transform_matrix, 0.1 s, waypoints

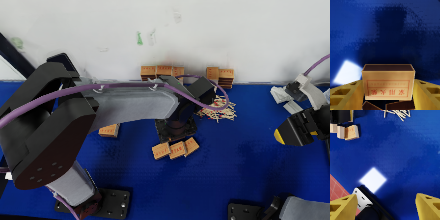R 192 -243 147, -1 50 -87, 49 -75 -44, 61. L 214 24 18, 8 5 -100, 40 -92 -1, 49. Camera -12 -13 619, 45 11 -89, 11 -99 -7
right matrix: 0.874 0.487 -0.007 0.192 0.424 -0.754 0.502 -0.243 0.239 -0.441 -0.865 0.147; gripper: 0.061
left matrix: 0.914 0.398 0.077 0.214 0.396 -0.917 0.047 0.024 0.089 -0.013 -0.996 0.018; gripper: 0.049

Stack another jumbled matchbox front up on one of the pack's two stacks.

right matrix: 0.871 0.491 -0.016 0.191 0.432 -0.751 0.499 -0.243 0.233 -0.442 -0.866 0.147
left matrix: 0.915 0.395 0.084 0.215 0.394 -0.919 0.032 0.026 0.090 0.003 -0.996 0.020; gripper: 0.042
